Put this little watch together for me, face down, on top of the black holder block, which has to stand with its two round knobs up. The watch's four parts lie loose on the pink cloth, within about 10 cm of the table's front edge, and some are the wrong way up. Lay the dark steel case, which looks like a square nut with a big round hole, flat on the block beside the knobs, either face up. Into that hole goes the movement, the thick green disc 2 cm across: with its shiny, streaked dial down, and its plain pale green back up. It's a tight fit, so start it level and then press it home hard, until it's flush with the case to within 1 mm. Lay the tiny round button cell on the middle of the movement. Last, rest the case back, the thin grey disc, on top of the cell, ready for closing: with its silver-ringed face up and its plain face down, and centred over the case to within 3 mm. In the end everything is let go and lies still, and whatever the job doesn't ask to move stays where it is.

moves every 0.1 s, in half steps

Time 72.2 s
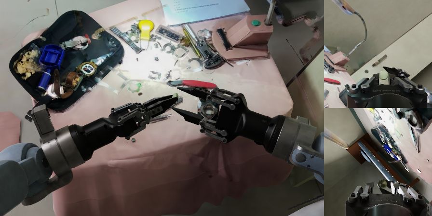C562 R513675350410510543479576438040e653641264 L515674348589488543522427435020e427613261

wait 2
R502500500
hold
R512502501 L494500500500500502500
R525504500 L487498503499502504500
R538508497506498491500e519484480 L491502502499502514500
R545508493513496483500e529478483 L499506504498502524500
R550504490519494474500 L510508502498504533500
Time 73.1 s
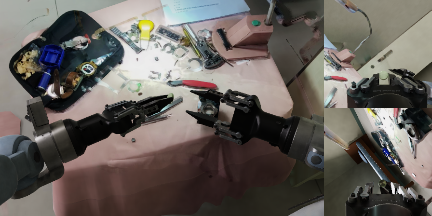C562 R521677349410515542487581443040e658637262 L513676349590501543531430436020e424607260

R552502488525494467500 L520508503499504539500
R556498483530492462500 L528508505499506545500
R557498479531488458500 L534510504499508547500e482458491
R557496479532488456500 L538510505500508549500e488468497
R554492481533490457500 L539508508500506549500
